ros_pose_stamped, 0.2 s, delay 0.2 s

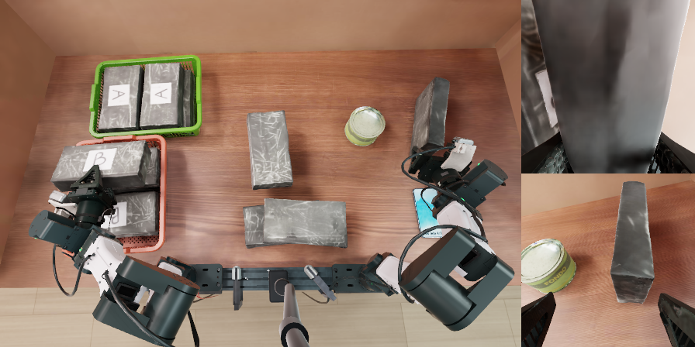R 321 -419 132, 86 -3 -51, -12 -98 -14, 88. L 248 447 181, 95 8 -29, 29 5 96, 48. Camera 15 26 913, 31 2 -95, 0 -100 -2
right_pose: {position: {x: 0.3212, y: -0.4193, z: 0.1321}, orientation: {x: -0.864, y: 0.085, z: -0.495, w: 0.030}}
right_gripper: {position: 0.0877}
left_pose: {position: {x: 0.2482, y: 0.4468, z: 0.1813}, orientation: {x: 0.535, y: 0.599, z: 0.432, w: 0.411}}
left_gripper: {position: 0.0480}

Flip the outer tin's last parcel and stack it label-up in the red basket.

right_pose: {position: {x: 0.3102, y: -0.4318, z: 0.1134}, orientation: {x: -0.852, y: 0.111, z: -0.510, w: -0.043}}
right_gripper: {position: 0.0878}
left_pose: {position: {x: 0.2493, y: 0.4489, z: 0.1853}, orientation: {x: 0.537, y: 0.593, z: 0.434, w: 0.414}}
left_gripper: {position: 0.0036}
